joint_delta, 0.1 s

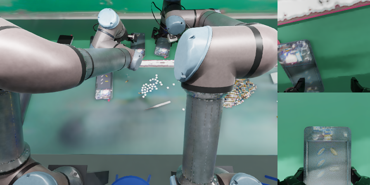R joints 92 -43 74 -121 -90 -163, 740 -139 12, -1 0 -100, -23 -97 0, 87. L joints 61 -53 98 -163 -84 -15, 728 84 60, 46 -13 -88, 22 98 -3, 87. Camera 73 0 780, 42 1 -91, 1 -100 -1

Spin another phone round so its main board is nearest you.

R503505497498500402484 L500500500500500500501
